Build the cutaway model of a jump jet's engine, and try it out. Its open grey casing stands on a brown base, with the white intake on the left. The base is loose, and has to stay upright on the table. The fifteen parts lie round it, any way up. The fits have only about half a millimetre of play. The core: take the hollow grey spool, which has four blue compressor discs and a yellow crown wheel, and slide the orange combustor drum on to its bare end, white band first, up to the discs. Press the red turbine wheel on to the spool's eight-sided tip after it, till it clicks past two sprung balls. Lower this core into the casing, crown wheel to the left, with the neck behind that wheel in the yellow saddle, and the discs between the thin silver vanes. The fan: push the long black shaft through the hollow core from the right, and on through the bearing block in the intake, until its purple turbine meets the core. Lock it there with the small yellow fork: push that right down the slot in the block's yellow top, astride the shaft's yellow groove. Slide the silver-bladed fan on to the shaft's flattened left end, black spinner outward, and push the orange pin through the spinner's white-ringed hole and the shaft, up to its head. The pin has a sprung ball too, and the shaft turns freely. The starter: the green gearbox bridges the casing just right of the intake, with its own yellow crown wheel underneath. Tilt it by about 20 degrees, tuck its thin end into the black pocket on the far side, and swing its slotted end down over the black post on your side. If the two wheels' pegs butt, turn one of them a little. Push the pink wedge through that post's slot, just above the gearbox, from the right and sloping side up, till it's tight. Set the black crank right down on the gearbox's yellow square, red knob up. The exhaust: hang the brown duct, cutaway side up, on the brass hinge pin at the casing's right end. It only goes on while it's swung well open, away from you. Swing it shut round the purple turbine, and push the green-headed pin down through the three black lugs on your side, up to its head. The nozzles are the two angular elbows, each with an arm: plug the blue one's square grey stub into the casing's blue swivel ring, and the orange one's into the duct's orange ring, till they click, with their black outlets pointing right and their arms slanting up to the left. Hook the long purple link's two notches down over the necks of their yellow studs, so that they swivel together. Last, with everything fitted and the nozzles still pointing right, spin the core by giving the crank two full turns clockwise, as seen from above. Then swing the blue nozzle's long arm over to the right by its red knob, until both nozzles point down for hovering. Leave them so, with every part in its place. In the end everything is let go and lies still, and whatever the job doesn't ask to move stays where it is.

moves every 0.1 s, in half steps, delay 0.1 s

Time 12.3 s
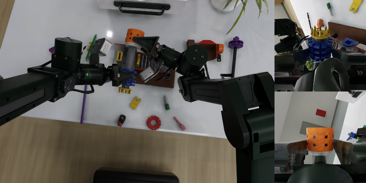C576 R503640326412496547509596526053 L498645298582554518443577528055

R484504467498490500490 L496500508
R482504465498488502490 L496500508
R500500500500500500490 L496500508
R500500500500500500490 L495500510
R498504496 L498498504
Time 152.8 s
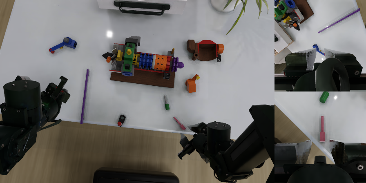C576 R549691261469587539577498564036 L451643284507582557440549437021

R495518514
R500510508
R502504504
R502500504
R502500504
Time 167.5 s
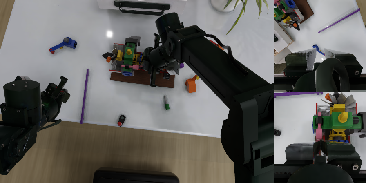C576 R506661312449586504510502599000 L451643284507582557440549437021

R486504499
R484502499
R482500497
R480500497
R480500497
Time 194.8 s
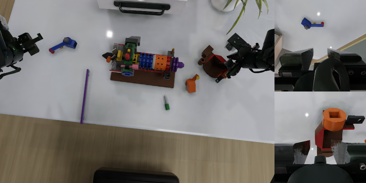C576 R590684325464586535427498431041 L419644321491582557409516461035

R499518516
R503506512
R506502508
R506500508
R506500506
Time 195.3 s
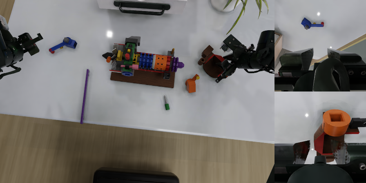C576 R589687327464586536427498431041 L419644321491582557409516461035

R506500506
R506500506
R504500504
hold
hold
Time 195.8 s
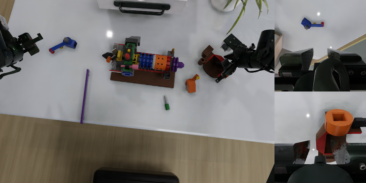C576 R590687327466587536427499432041 L419644321491582557409516461035

hold
R500500500500502500460
R500500500500502500460
R500500500500500500475
R500500500500500500483
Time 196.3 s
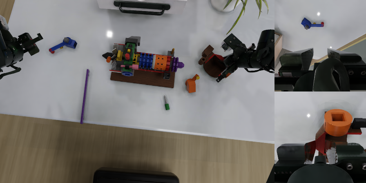C576 R590687327466587537426499433018 L419644321491582557409516461035

R500500498500500500483
R500500498500500500483
R500486500
R500470500
R500456500
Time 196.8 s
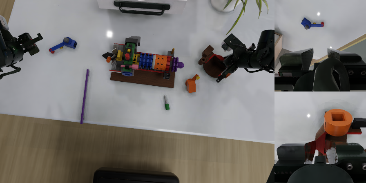C576 R590686327467587536426499433018 L419644321491582557409516461035

R498446504
R496454502
R496466500
R496480498
R496488500
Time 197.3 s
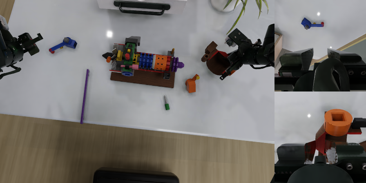C576 R590678327467587536426500433018 L419644321491582557409516461035

R496490502
R496490502
R496490502
R498490502
R498492502
R496496502
R498498502
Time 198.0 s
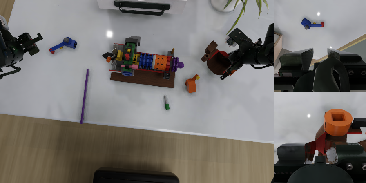C576 R590677327467587536426500433018 L419644321491582557409516461035

R498498502
hold
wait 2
R476482507500496500490
R453468513502492498490
R421450520502486498490
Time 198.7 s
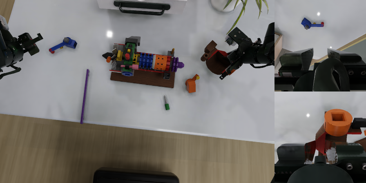C576 R586675328465587536428499431018 L419644321491582557409516461035

R409440523504484498490
R407440519502484496490
R411440519502486494490
R421448518502488494490
R427458516502488496490
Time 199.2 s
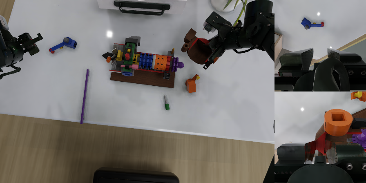C576 R563660334461586533438502421018 L419644321491582557409516461035

R460494510500494496490
R488528503
R508536498496502496490
R512524499
R508510502
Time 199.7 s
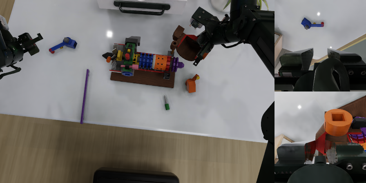C576 R557660335460586532441502419018 L419644321491582557409516461035

R508506504
R508506502
R508506502
R506506500
R502504500
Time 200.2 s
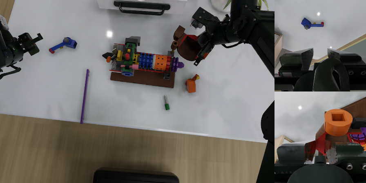C576 R558661335461586532441503420018 L419644321491582557409516461035

hold
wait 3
R500506500
R500512500
R500516500
R500518498
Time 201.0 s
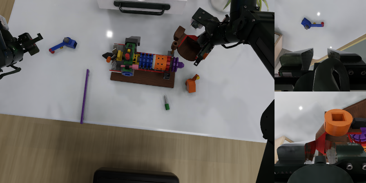C576 R558662336461586532441503420018 L419644321491582557409516461035

R500514498
R500514500
R500516500
R502514500
R500516500
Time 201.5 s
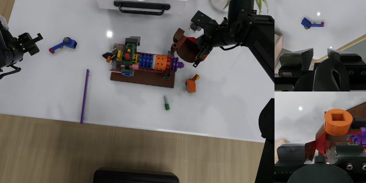C576 R558665335461586532441503420018 L419644321491582557409516461035

R500516500
R500514500
R500514500
R500514500
R498514500
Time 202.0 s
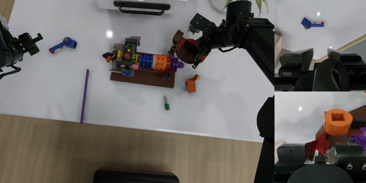C576 R558668335461586532441503419018 L419644321491582557409516461035

R500514500
R500516500
R500514500
R500514498500504500490
R500514496500508500490
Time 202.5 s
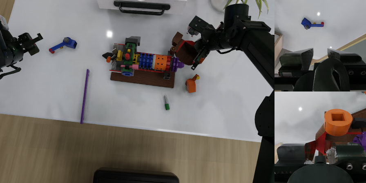C576 R558672335461586532441503420018 L419644321491582557409516461035

R501508490500516500490
R501502486500520500490
R501500490500518498490
R501500488500518498490
R501502486500520498490
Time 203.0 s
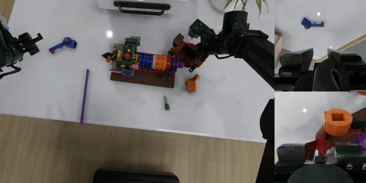C576 R559673333465586537431503428018 L419644321491582557409516461035

R499502488498518500490
R499502488498520500490
R499502486500522498490
R499500488500518498490
R499500488500518498490
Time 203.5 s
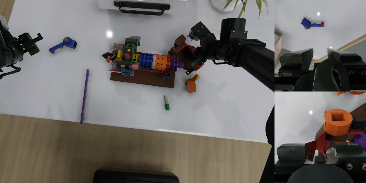C576 R559673330471586542421503439018 L419644321491582557409516461035

R497502486498522500490
R497502488498520498490
R497500486500520498490
R497500486500520498490
R497502488500518500490
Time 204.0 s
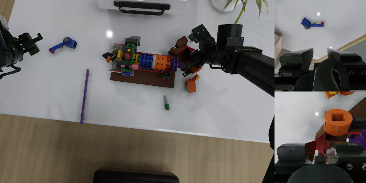C576 R558673327478586545413503451018 L419644321491582557409516461035

R497502486500520500490
R497502486500522498490
R497500488500518498490
R495500486500520498490
R495502484500522498490
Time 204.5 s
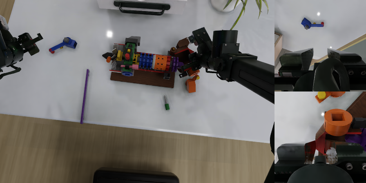C576 R558673324484586548407503464018 L419644321491582557409516461035

R495502488498520498490
R495502488498520500490
R493502486500522500490
R493502488500520498490
R493500488500520498490
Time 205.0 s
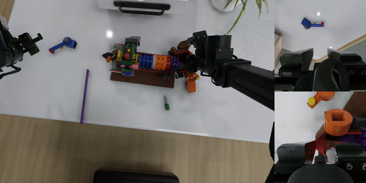C576 R557673321491587549402503478018 L419644321491582557409516461035

R500500500500500500490
R500500500500500500490
hold
hold
hold
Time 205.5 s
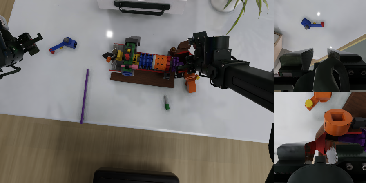C576 R556673321492587549402502480018 L419644321491582557409516461035

R498500496500506498490
R496498492502512498490
R493500488502518498490
R493500488500520500490
R495500490500516500490
R493500490500516500490
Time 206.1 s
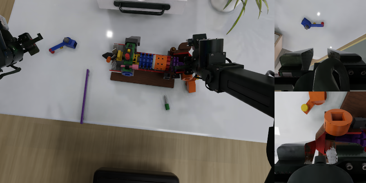C576 R555673319499587550400503492018 L419644321491582557409516461035

R491500488500518500490
R493500490500516500490
R493500490500516500490
R491500490500518500490
R491500490500518500490
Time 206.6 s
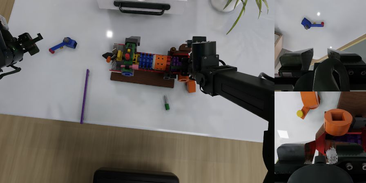C576 R553673317506587549400503506018 L419644321491582557409516461035

R493500490500516500490
R494502492500514500490
R494500494498512500490
R496502496498508500490
R498502496498506502490
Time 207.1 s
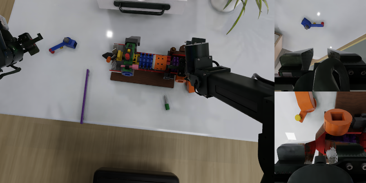C576 R552673316511587549401504514018 L419644321491582557409516461035

R496502496500506502490
R496502496
R496502496
R496502496
R498502498
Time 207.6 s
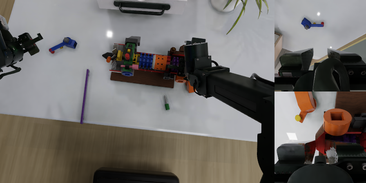C576 R552673316512587549401505515018 L419644321491582557409516461035

R498502498
hold
hold
hold
R498500498498500502514
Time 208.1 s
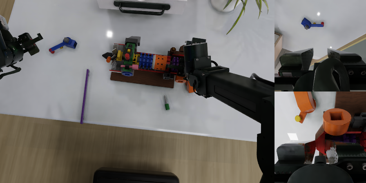C576 R552673316512587549401504516018 L419644321491582557409516461035

R498500498498500502508
R498500498498496500505
R498500502500492498500
R500500502500492496500
R500498502500494498500
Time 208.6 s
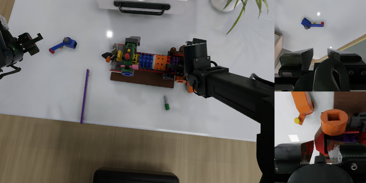C576 R552673315512587548402503518026 L419644321491582557409516461035

R500476502
R500454502
R495432484504496500500
R494424468506492498500
R489460441508488496500
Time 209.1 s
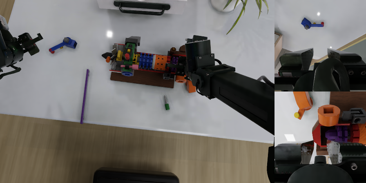C576 R549662312506587550401500512026 L419644321491582557409516461035

R486498423510484495500
R481526415512482495500
R478524421516482495500
R476530421520480497500
R473536417520480497500
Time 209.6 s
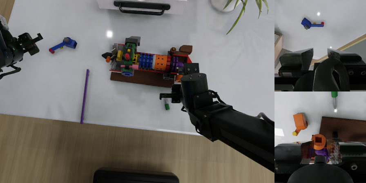C576 R542668289497584555400500495026 L419644321491582557409516461035

R476544423520480499500
R476550429520482499500
R484552463518488499500
R490550493516494499500
R499538518512502499500
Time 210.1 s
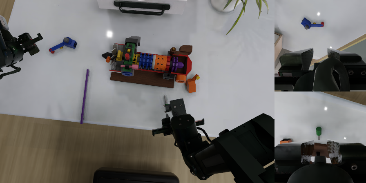C576 R535684272487579560402500478026 L419644321491582557409516461035

R503528526508504498500
R507510524508504498500
R513502511504506496500
R512496507504506496500
R514496507504506496500
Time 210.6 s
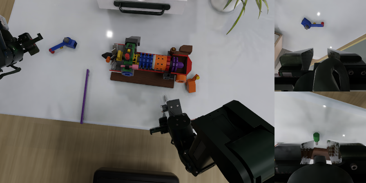C576 R534688274486578562402500478026 L419644321491582557409516461035

R514496505504504496500
R514496505502504496500
R512498503502504496500
R510500501
R506500502
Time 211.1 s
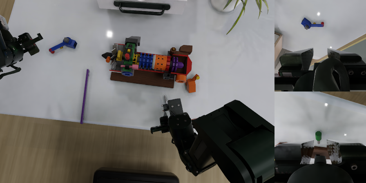C576 R535687275488577563402501480026 L419644321491582557409516461035

hold
hold
hold
R499510510500500500514
R497522518500500500514
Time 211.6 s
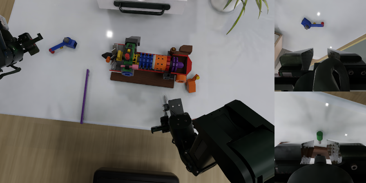C576 R536688276489577563402502480032 L419644321491582557409516461035

R493528524500500500507
R491528527
R493522522
R495520512
R496512504
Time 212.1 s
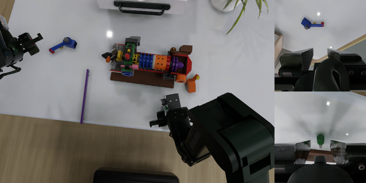C576 R535694281489576564402502481039 L419644321491582557409516461035

R496506500
R498502498
R498502498
R498502498
R496502498
R498502498
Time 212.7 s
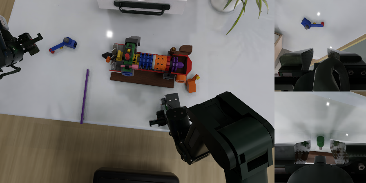C576 R535694281489577563402502480039 L419644321491582557409516461035

hold
R498500500500500502461
R498500500500500500461
R500500500500500500477
R500500500500500500486
